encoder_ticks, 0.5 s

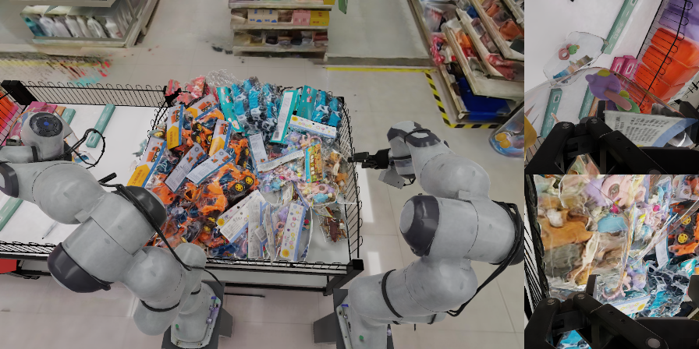R joints -2 1 -10 -136 61 130 -59, 533 -294 348, 30 61 -73, -12 79 60, 88. L joints 67 -7 -13 -125 38 158 8, 387 852 551, 20 68 -70, -31 72 62, 72. Camera -129 46 1343, 51 3 -86, 5 -100 -1
2025,2059,1933,495,2745,3532,1380,88,2805,1974,1899,628,2481,3850,2135,72

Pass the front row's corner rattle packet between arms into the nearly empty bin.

2025,2059,1933,495,2745,3532,1380,88,2833,2126,1914,760,2659,3778,1921,32
